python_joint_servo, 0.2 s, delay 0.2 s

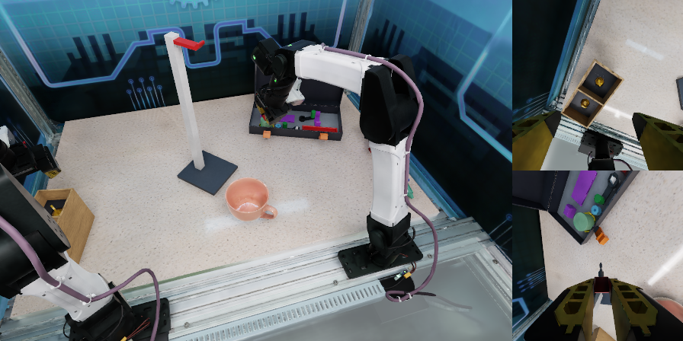R joints 23 111 99 -55 3 93, 429 -137 158, 37 10 -92, -87 -31 -39, 19. L joints 28 83 86 -78 2 5, 260 435 228, 23 10 -97, 37 -93 0, 93. Camera -225 73 694, 64 -17 -75, -26 -96 0
right.servo_j([0.398, 1.935, 1.726, -0.963, 0.051, 1.616])
right.gripper.move(0.019)
left.servo_j([0.484, 1.454, 1.499, -1.365, 0.031, 0.088])
left.gripper.move(0.093)

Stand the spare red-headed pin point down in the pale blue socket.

right.servo_j([0.193, 2.110, 1.960, -1.106, -0.240, 1.732])
right.gripper.move(0.000)
